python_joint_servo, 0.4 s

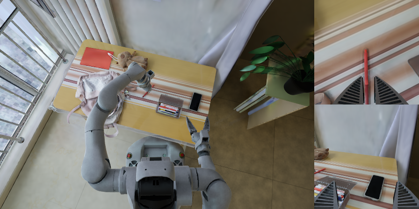R joints -128 3 9 -162 5 -16 6, 335 -265 198, 93 -1 -38, 0 -100 1, 119. L joints -40 10 116 -51 -102 59 -5, 607 53 39, 13 -13 -98, -64 -77 2, 23. Camera 52 2 1277, 33 -1 -94, -1 -100 1
right.servo_j([-2.238, 0.061, 0.155, -2.835, 0.094, -0.284, 0.099])
right.gripper.move(0.119)
left.servo_j([-0.693, 0.177, 2.024, -0.883, -1.788, 1.032, -0.087])
left.gripper.move(0.023)

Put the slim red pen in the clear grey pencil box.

left.servo_j([-0.691, 0.175, 2.026, -0.881, -1.782, 1.028, -0.086])
left.gripper.move(0.024)
